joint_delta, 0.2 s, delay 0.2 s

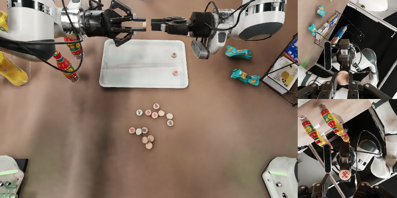R joints 24 12 6 -131 113 109 62, 429 -26 310, -1 100 0, -86 -1 51, 51. L joints 19 21 -55 -129 -110 123 33, 425 14 311, 1 -100 0, 50 1 87, 24. Camera 0 0 700, 41 -2 -91, 0 -100 2

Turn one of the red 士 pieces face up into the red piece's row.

R513508506513514513497499 L500501500500500499501477
